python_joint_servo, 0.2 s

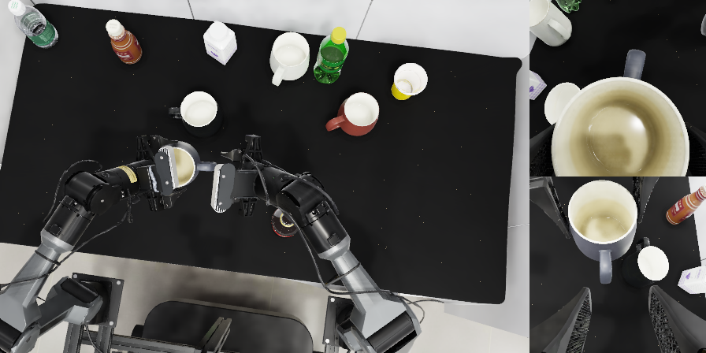R joints 39 88 -93 18 61 -61, 282 -1 282, 28 62 -73, 94 -1 35, 45. L joints -27 74 -68 -19 53 62, 286 107 215, 38 -50 -78, -92 -25 -30, 89. Camera 122 -86 1299, 15 1 -99, 9 -100 0
right.servo_j([0.677, 1.540, -1.628, 0.309, 1.063, -1.057])
right.gripper.move(0.045)
left.servo_j([-0.464, 1.290, -1.186, -0.334, 0.926, 1.089])
left.gripper.move(0.089)

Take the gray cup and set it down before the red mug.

right.servo_j([0.682, 1.568, -1.643, 0.311, 1.049, -1.089])
right.gripper.move(0.044)
left.servo_j([-0.439, 1.281, -1.202, -0.403, 0.881, 1.171])
left.gripper.move(0.047)
